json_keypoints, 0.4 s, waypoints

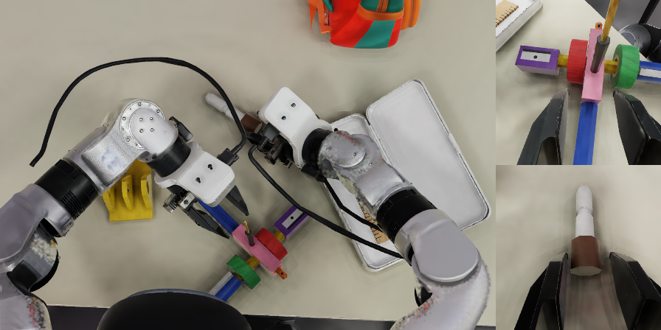R 376 -35 15, 44 72 -53, 85 -52 0, 29. L 237 -11 56, -51 -65 -57, -80 59 4, 31. Camera 60 -42 913, 28 2 -96, 6 -100 0
{"right": {"points": [323.0, -122.0, 78.3, 355.3, -22.2, 15.0, 397.2, -47.8, 15.2]}, "left": {"points": [297.4, 67.0, 124.6, 216.1, 4.3, 57.4, 257.0, -25.9, 55.5]}}

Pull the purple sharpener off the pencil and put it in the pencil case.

{"right": {"points": [322.5, -123.0, 76.7, 354.2, -23.7, 12.5, 395.8, -48.7, 12.6]}, "left": {"points": [296.1, 66.1, 124.5, 214.8, 3.3, 57.6, 255.3, -26.9, 55.9]}}
